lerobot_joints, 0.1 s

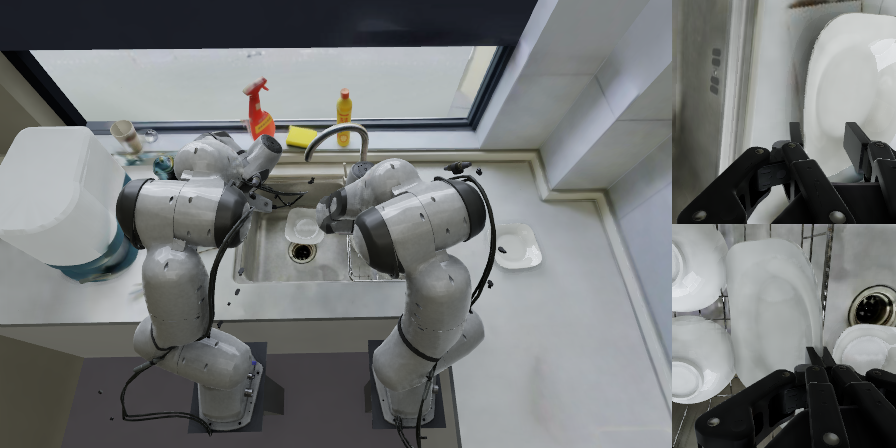R joints 27 14 -9 -146 16 162 2, 443 -114 252, 3 6 -100, 0 100 6, 4. L joints -21 21 15 -127 37 130 -46, 502 300 294, -10 55 -83, -13 82 56, 40. Camera -147 -45 1421, 46 -1 -89, -2 -100 1
{"right_j1.pos": 27.2, "right_j2.pos": 14.3, "right_j3.pos": -8.9, "right_j4.pos": -145.7, "right_j5.pos": 16.5, "right_j6.pos": 161.8, "right_j7.pos": 1.7, "right_grip.pos": 5, "left_j1.pos": -21.2, "left_j2.pos": 20.6, "left_j3.pos": 14.6, "left_j4.pos": -127.4, "left_j5.pos": 37.1, "left_j6.pos": 130.3, "left_j7.pos": -45.8, "left_grip.pos": 45}

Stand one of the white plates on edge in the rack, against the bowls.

{"right_j1.pos": 27.2, "right_j2.pos": 14.4, "right_j3.pos": -8.8, "right_j4.pos": -145.7, "right_j5.pos": 16.8, "right_j6.pos": 162.1, "right_j7.pos": 1.5, "right_grip.pos": 0, "left_j1.pos": -21.2, "left_j2.pos": 20.6, "left_j3.pos": 14.6, "left_j4.pos": -127.4, "left_j5.pos": 37.1, "left_j6.pos": 130.3, "left_j7.pos": -45.8, "left_grip.pos": 45}
